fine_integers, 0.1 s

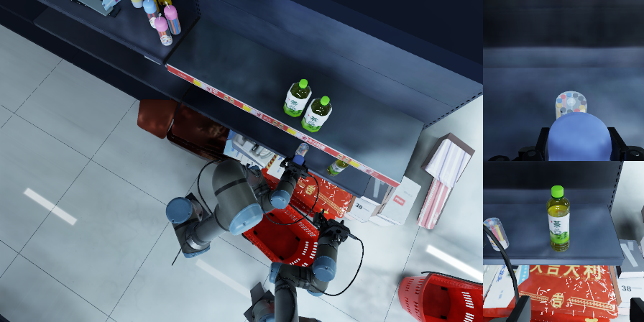R 494 -145 812, 72 26 -64, 34 -94 0, 88. L 596 143 704, 81 29 -51, 35 -94 1, 54. Camera 127 34 1993, 18 22 -96, 76 -65 0
49435,-14538,81240,-26821,-4650,-12529,8759,59615,14273,70377,-25517,-4590,-14543,5387

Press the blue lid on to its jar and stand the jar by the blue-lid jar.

49427,-14534,81221,-26820,-4634,-12535,8727,65448,16604,70062,-25326,-4546,-14797,1326
